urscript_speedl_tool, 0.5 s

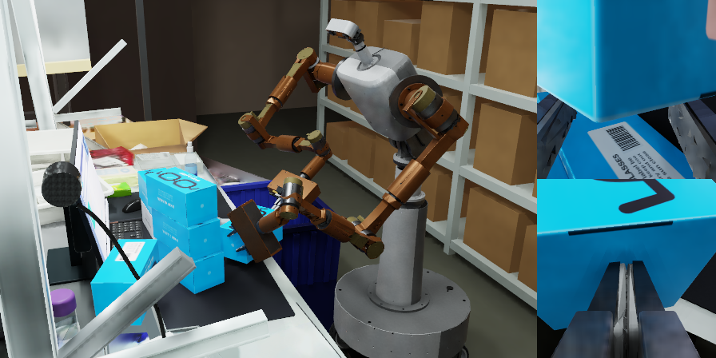R 12 701 1608, -64 50 -58, -70 -6 71, 0. L -93 703 1411, -51 59 63, 52 79 -33, 40. Camera 1279, 0 34 94, 100 0 0

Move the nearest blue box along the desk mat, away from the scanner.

speedl(in_tool([0.013, -0.005, 0.026, 0.13, 0.07, -0.06]), a=5) # right
rq_move(254) # right
speedl(in_tool([-0.014, 0.030, -0.044, 0.04, -0.16, -0.13]), a=5) # left
rq_move(133) # left
